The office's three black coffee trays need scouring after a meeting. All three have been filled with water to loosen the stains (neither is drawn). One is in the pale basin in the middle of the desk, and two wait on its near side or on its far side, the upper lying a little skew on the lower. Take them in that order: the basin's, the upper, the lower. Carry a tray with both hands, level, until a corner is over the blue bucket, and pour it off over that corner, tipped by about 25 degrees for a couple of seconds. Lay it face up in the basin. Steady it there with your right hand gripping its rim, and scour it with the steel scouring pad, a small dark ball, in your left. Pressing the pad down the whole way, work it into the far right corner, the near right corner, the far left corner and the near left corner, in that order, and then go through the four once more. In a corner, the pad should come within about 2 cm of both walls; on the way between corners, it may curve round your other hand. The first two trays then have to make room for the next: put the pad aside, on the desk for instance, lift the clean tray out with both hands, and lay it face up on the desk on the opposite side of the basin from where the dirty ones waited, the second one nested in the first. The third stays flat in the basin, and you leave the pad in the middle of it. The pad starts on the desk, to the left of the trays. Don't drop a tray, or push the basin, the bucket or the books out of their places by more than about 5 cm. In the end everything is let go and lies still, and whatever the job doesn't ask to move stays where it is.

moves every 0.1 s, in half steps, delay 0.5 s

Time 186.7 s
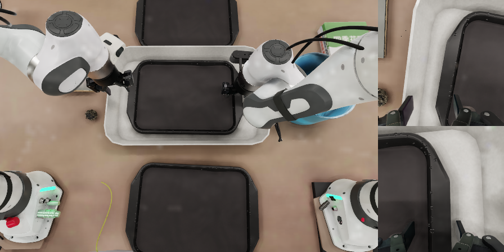C574 R547715341491599513600509500065e602563276 L445693336504600506598495518062e388550264

R510490494511502501500 L522526518509516504500
R511490492508500502500 L519524516509512504500
R509492491 L515520514507508504500
R511494492 L513516511505506503500
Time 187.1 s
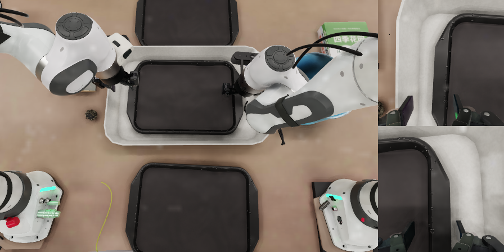C574 R547714341490598518599510500065e601563274 L448694338503599510600496508062e392550265

R510494494 L511514510505504503500
R510492494 L512512508505504503500
R508492493 L510512507505504503500
R505494494 L508512506504504502500
